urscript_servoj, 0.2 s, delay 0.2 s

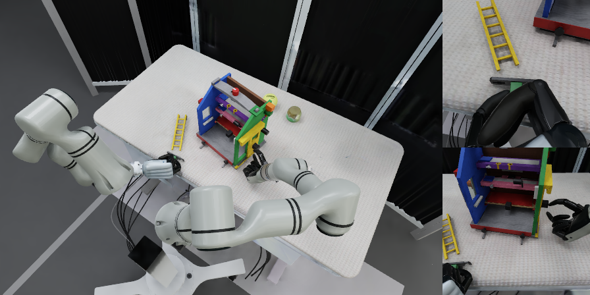R joints 44 -76 34 -90 -87 -28 -205, 406 -117 74, 82 57 0, 0 0 -100, 29, tips -16 96 111, -32 121 134, -29 87 77, -41 86 60, -60 81 54. L joints 11 -109 -16 -63 -21 -62 -97, 238 147 11, 74 14 -66, 18 -98 -1, 15, tips 15 96 107, 40 109 135, 36 84 80, 48 85 63, 64 81 53. Camera -136 -338 976, 46 31 -83, 57 -82 0
servoj([0.7602, -1.3319, 0.5896, -1.5660, -1.5136, -0.4966, -3.5761]) # right
rq_move(185) # right
set_thumb([-0.016, 0.096, 0.111]) # right
set_index([-0.032, 0.121, 0.134]) # right
set_middle([-0.029, 0.087, 0.077]) # right
set_ring([-0.041, 0.086, 0.060]) # right
set_little([-0.060, 0.081, 0.054]) # right
servoj([0.1838, -1.9102, -0.2768, -1.0984, -0.3650, -1.0785, -1.6879]) # left
rq_move(218) # left
set_thumb([0.015, 0.096, 0.107]) # left
set_index([0.040, 0.109, 0.135]) # left
set_middle([0.036, 0.084, 0.080]) # left
set_ring([0.048, 0.085, 0.063]) # left
set_little([0.064, 0.081, 0.053]) # left

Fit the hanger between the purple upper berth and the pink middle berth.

rq_move(168) # right
set_thumb([-0.016, 0.097, 0.110]) # right
servoj([0.1697, -1.8571, -0.3070, -1.2384, -0.3722, -1.0392, -1.7003]) # left
rq_move(255) # left
